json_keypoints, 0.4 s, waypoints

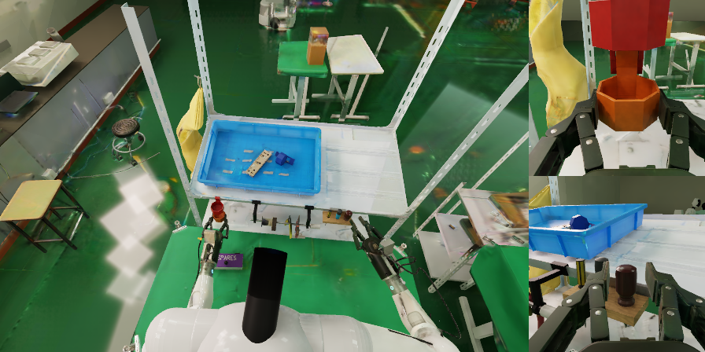R 477 -380 325, 90 41 14, 41 -91 4, 37. L 572 217 154, 100 -5 3, -5 -100 3, 56. Camera -117 1 1281, 65 1 -76, 4 -100 3
{"right": {"points": [369.6, -429.3, 307.4, 465.6, -353.5, 323.6, 489.3, -405.7, 325.7]}, "left": {"points": [452.3, 223.4, 150.5, 570.0, 179.2, 155.5, 574.1, 254.8, 153.0]}}

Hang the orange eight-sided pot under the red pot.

{"right": {"points": [369.9, -428.9, 307.6, 465.8, -352.8, 324.2, 489.8, -405.8, 326.4]}, "left": {"points": [454.3, 225.3, 143.3, 572.8, 199.6, 146.6, 575.2, 234.6, 145.9]}}
